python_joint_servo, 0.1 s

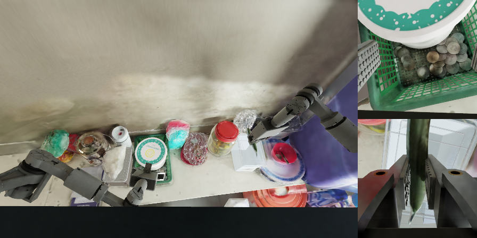R joints -79 68 77 -114 38 98 27, 431 -341 251, 15 2 -99, 24 -97 2, 13. L joints 51 97 10 -85 -3 85 -112, 339 138 122, 54 3 -84, -14 -98 -12, 81. Torso joints 386. Base. Head 0 54. Camera 61 1 943, 58 0 -82, 0 -100 1
right.servo_j([-1.385, 1.179, 1.340, -1.993, 0.659, 1.709, 0.476])
right.gripper.move(0.013)
left.servo_j([0.892, 1.698, 0.175, -1.485, -0.053, 1.491, -1.949])
left.gripper.move(0.081)
torso.move(0.386)
base.move(0.000, 0.000, 0.000)
head.move(0.001, 0.948)

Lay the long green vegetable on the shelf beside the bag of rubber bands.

right.servo_j([-1.379, 1.185, 1.324, -1.994, 0.651, 1.720, 0.494])
right.gripper.move(0.000)
left.gripper.move(0.080)
head.move(0.000, 0.946)
